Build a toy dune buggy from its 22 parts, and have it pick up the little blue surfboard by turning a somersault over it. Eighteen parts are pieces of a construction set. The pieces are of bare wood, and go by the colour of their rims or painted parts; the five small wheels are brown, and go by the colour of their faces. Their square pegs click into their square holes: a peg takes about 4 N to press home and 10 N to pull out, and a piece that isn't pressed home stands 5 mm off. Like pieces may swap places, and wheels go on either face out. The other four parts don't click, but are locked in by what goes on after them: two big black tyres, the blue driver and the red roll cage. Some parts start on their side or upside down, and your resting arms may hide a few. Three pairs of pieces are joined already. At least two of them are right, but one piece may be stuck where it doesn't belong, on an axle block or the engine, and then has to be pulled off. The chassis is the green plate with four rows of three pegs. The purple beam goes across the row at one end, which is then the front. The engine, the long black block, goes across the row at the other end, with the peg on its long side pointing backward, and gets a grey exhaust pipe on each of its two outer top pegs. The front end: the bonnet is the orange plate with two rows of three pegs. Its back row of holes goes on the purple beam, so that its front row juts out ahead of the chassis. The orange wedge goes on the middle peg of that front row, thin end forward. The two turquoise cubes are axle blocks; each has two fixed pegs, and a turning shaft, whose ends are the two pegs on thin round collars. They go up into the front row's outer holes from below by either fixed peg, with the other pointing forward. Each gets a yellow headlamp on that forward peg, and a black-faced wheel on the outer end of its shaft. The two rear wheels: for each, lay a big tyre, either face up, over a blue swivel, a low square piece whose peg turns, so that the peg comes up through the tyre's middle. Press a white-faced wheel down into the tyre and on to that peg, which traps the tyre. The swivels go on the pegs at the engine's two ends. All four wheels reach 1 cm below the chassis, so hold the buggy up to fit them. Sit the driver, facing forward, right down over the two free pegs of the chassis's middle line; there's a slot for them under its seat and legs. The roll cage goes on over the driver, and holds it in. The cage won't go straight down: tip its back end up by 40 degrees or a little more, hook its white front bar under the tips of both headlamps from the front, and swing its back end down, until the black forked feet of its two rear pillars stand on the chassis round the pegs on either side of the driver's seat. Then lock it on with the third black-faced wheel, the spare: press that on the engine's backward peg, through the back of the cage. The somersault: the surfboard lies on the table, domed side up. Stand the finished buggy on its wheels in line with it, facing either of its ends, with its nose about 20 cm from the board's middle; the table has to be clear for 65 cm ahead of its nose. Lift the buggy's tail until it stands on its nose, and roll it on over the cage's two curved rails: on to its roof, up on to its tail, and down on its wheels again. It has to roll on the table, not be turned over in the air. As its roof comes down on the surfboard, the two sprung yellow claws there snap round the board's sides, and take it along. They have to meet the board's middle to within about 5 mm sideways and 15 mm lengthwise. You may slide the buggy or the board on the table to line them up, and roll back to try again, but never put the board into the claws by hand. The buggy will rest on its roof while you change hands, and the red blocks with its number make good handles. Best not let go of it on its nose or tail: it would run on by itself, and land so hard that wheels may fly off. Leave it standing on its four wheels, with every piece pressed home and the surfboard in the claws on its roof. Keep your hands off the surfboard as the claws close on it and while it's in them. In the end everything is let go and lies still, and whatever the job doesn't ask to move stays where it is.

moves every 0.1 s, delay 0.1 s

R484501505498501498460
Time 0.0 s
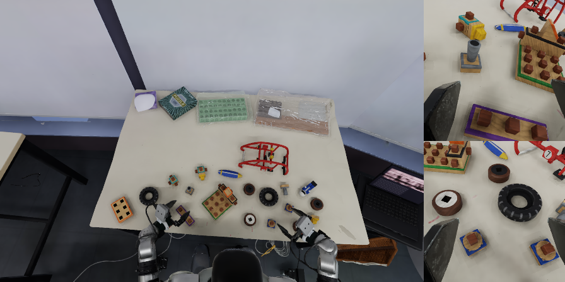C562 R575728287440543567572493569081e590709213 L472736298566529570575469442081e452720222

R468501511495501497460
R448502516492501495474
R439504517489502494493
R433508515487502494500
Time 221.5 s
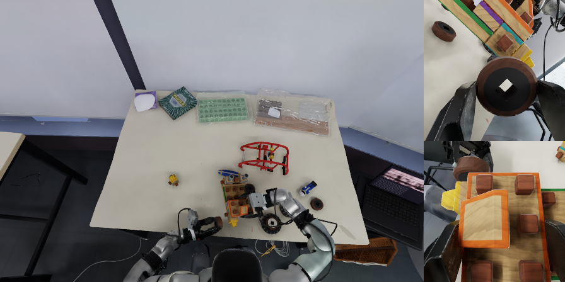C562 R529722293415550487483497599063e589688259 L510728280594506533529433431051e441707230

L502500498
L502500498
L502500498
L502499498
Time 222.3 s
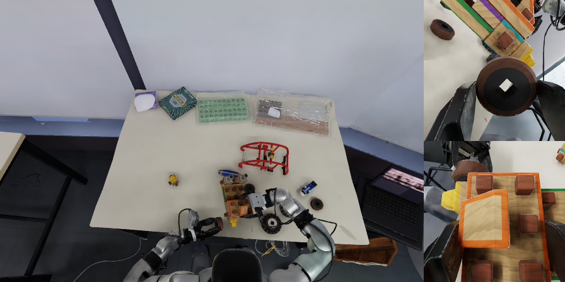C562 R528722293414550486483497598063e589688259 L510728279594507533529433432051e441707230

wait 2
L500485514500498500490
L501471528500496499490
L504475525499497498490
L506489512498498497490
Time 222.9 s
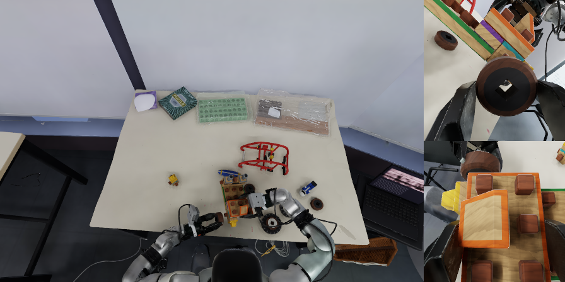C562 R528722293414550486483497598063e589688259 L511722286593507535531434431051e441706233

L505499503
L503500502
L502499502
L501498502
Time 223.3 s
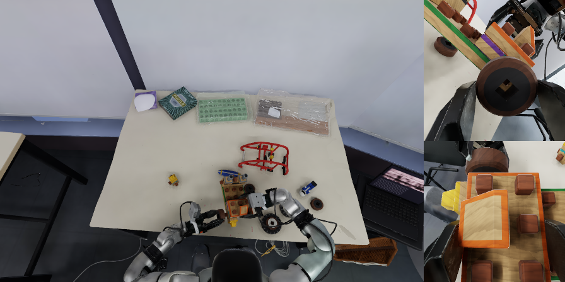C562 R528722293414550486483497598063e589688259 L512722286593507535530432433051e442707235

L501498502
L500499502
L500498502
hold
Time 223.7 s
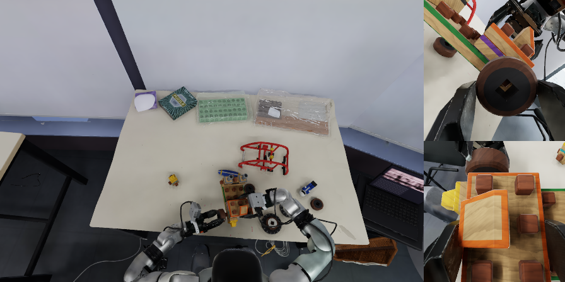C562 R528722293414550486483497598063e589688259 L512722286593507535530433433051e442707235

hold
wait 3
L501500500
L502499500
L502500500
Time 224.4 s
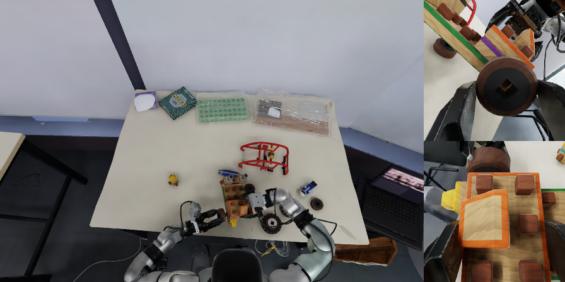C562 R528722293414550486483497598063e589688259 L513721287593506536530432433051e442707235

L502501500
L503501499
L503502499
L503502499505501502490
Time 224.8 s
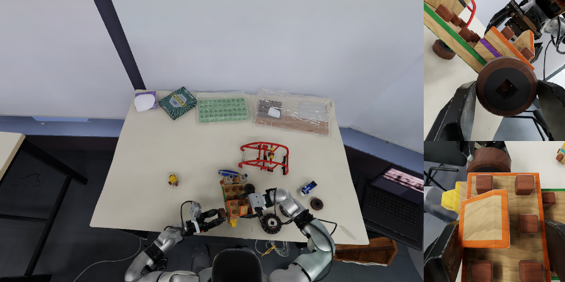C562 R528722293414550486483497598063e589688259 L513721287593506536530432433051e442708235

L503501499509502503490
L502501500500500501490
L502500500489498498490
L502501500494499499490
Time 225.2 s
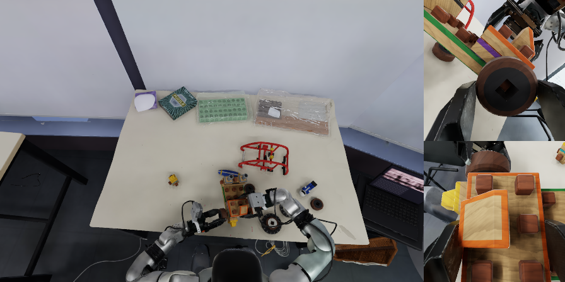C562 R528722293414550487483497598063e589688259 L514722287593506536530434431051e443708236

L503500499506502502490
L502501500507502502490
L502501500501500500490
hold
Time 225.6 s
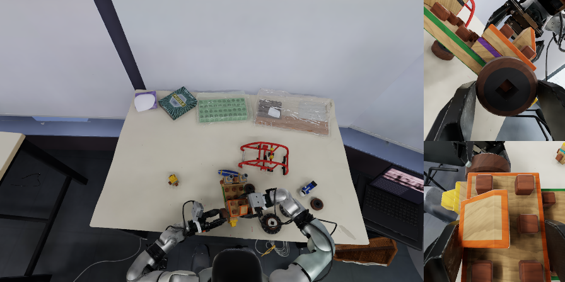C562 R528722293414550487483497599063e589688259 L515722287593506535530434431051e443709236

hold
hold
hold
hold
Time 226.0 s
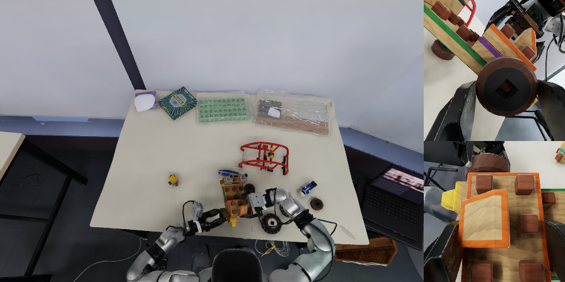C562 R528722293414550487483497599063e589688259 L515722287593506536531433432051e443709236

hold
hold
R498498499500500502490 L503501499
R496496498500499503490 L505501500500501500490
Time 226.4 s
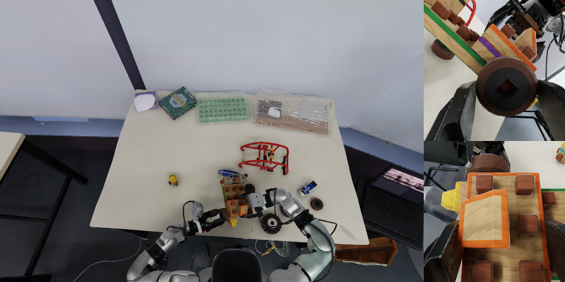C562 R528722293414550487483497599063e589688259 L515722287593506536531433433051e443709236

R494494498501498504490 L505501499
R492492497501498505490 L504501498500502501490
R491492497501498505490 L503501498
R489490497501498506490 L503501497
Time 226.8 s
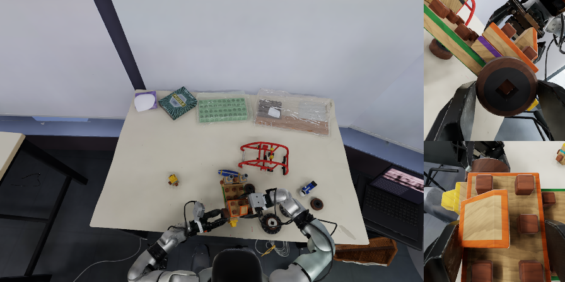C562 R528721293414549486483497599063e589688259 L516722287593506536530432433051e444710236

R489490497501497506490 L503501497
R489490497501497506490 L503501497
R492493498501498504490 L502501498
R494495498500499503490 L501501499
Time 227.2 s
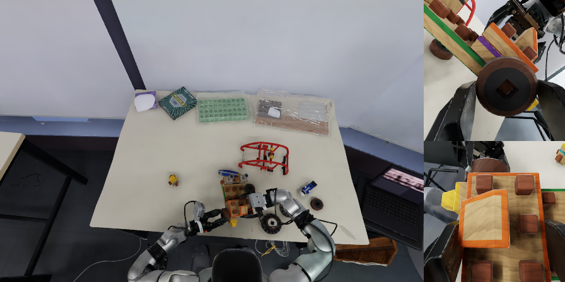C562 R529721293414549487483497599063e589688259 L516722287593506536530432433051e444710237

R496497499500499502490 L500500499
R498499499500500501490 L500500500
R499501499500500500490 L499500501501500501490
hold
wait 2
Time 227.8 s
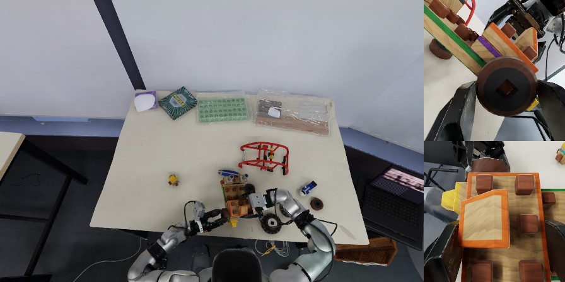C562 R529721293414549487483497599063e589688259 L516722287593507536530432433051e444709237

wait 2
L500500500500500500521
L500500500500500500521
L500500500500500500515
R503501502
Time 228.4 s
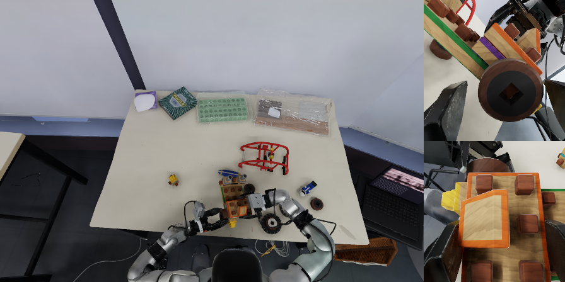C562 R527721292413548486482496598063e589688259 L516722287593507536531432433070e444709237

R503501502
R503501502
R502501502
L486492501500499501500
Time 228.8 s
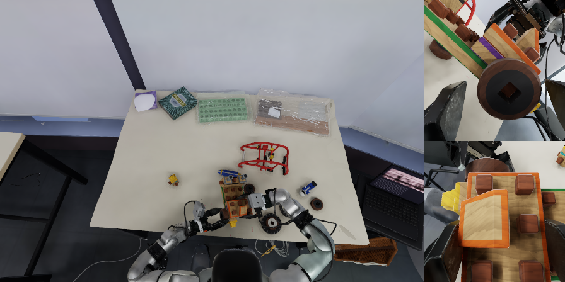C562 R528721292414549486483497598063e589688259 L516722287593507536531432433070e443708236

L471485503500497502500
L464483508500487507500
L465484515500478510500
L466490524501472514500
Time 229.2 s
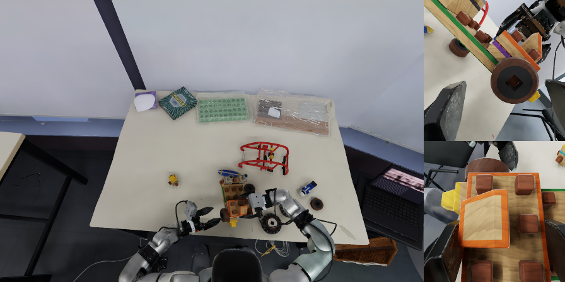C562 R528721292414549486483497598063e589688259 L505720289586517547546435439070e439700233

L466494531501471516500
L465499533500470516500e500499498
L464503532497469516500e501506503
L464505530494469514500
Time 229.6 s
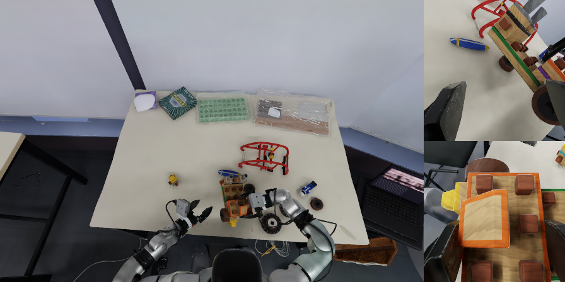C562 R528721292414549486483497598063e589688259 L495720299564530571572446457070e438696231

L463507528491469513500
L463511526488468511500
L462514525487468510500
L461516525482469509500
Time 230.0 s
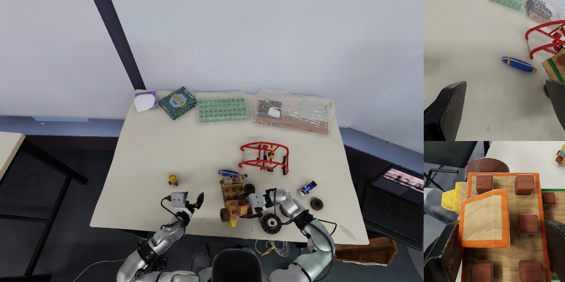C562 R528721292414549486483497598063e589688259 L484720310530543585589456491070e440700238

L460517524478470508500e519522536
L460517523475471507500e530531541
L459517522475472507500
L455512522473477510500
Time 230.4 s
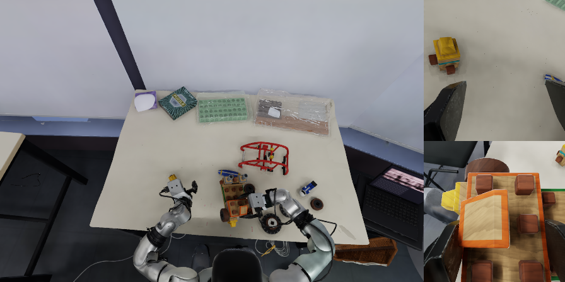C562 R528721292414549486483497598063e589688259 L472724321494565576588468535070e449707253

L455512521469482510500
L464515516470488508500
L468516510473490507500
L482521504481494505500
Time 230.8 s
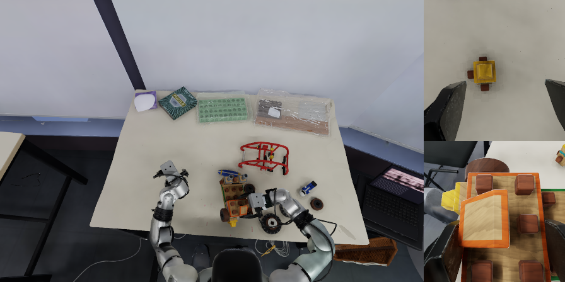C562 R528721292414549486483497598063e589688259 L461727329476583549583491556070e459704267

L488521503488496503500e516493514
L494513503495499502500e511500507
L498503504
L496495503
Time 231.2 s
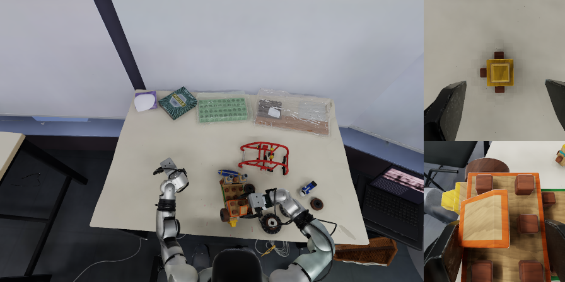C562 R528721292414549486483497598063e589688259 L458733328471588538581501559070e463701271

L500495503
L501494504
L501494504
L501496503
